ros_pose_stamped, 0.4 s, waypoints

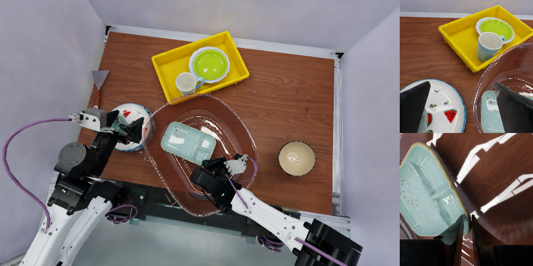R 175 -20 31, 58 12 -81, -63 -56 -54, 9. L 272 247 237, 97 -16 -18, -14 -98 12, 87. Camera 134 -12 794, 20 5 -98, 15 -99 -2
right_pose: {position: {x: 0.1747, y: -0.0203, z: 0.0312}, orientation: {x: -0.848, y: 0.429, z: -0.244, w: 0.193}}
right_gripper: {position: 0.0088}
left_pose: {position: {x: 0.2721, y: 0.2470, z: 0.2369}, orientation: {x: 0.768, y: -0.017, z: 0.634, w: 0.090}}
left_gripper: {position: 0.0870}

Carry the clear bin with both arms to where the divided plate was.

right_pose: {position: {x: 0.1700, y: -0.0520, z: 0.0214}, orientation: {x: -0.862, y: 0.396, z: -0.286, w: 0.135}}
right_gripper: {position: 0.0264}
left_pose: {position: {x: 0.2722, y: 0.2470, z: 0.2372}, orientation: {x: 0.767, y: -0.017, z: 0.635, w: 0.090}}
